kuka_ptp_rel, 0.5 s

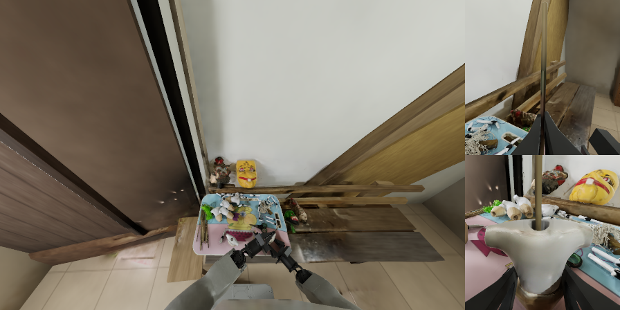R joints 12 -34 41 69 -26 48 10, 354 -160 54, 78 63 -4, 63 -78 -1, 44. L joints -4 22 -52 -86 13 -28 12, 355 -146 206, 48 -87 10, -88 -48 1, 4. Torso joints -76. Base. Camera 156 60 957, 72 0 -70, 0 -100 0

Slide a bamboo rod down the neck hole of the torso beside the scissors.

R: GRIP(37.0)
L: PTP_REL {A1 0.33, A2 -0.81, A3 -0.20, A4 2.74, A5 -0.07, A6 -1.87, A7 0.35}
L: GRIP(0.0)
